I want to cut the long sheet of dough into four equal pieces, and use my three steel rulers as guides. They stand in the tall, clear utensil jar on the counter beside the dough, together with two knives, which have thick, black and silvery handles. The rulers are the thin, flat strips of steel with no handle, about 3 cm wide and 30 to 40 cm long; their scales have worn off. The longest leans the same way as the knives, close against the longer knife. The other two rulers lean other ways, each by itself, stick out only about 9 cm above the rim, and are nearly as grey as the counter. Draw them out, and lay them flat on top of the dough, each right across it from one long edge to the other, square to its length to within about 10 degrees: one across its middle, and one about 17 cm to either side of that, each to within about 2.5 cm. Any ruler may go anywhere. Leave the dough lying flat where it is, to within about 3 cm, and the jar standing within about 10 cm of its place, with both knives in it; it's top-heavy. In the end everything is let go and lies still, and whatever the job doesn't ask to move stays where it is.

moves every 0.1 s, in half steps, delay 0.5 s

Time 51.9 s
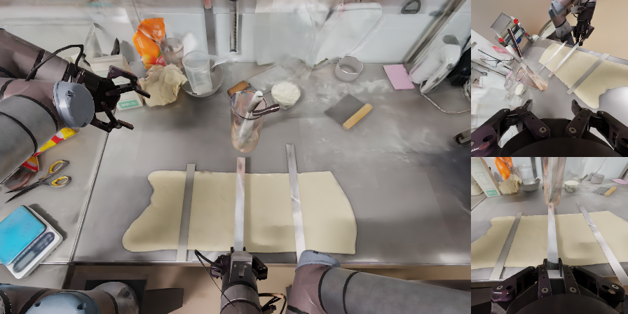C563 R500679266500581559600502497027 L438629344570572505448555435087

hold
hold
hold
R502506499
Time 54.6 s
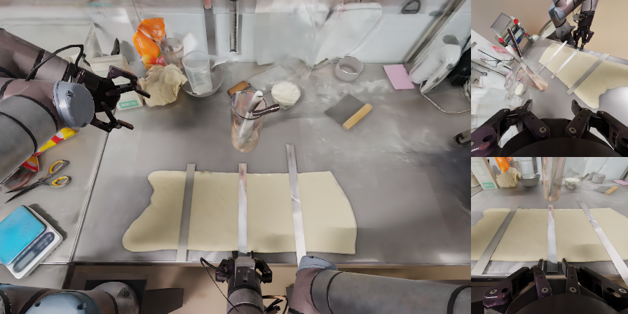C563 R503686265501580560600500498058 L438629344570572505448555435087

R498490501
R498494501
R498496501
hold
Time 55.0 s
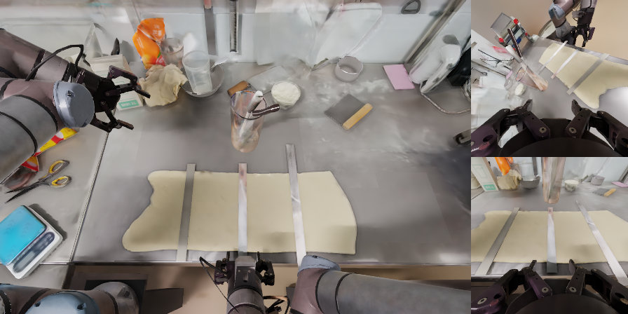C563 R503682265501580560600500498087 L438629344570572505448555435087

hold
R496496502
R492488506495500498500
R485474515490500498500
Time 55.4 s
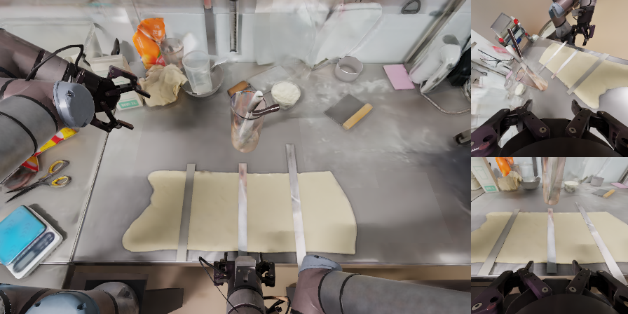C563 R503681265501580560600500498087 L438629344570572505448555435087

R481454524483500498500
R480432531478502496500
R483408533473502496500
R492386533470502498500
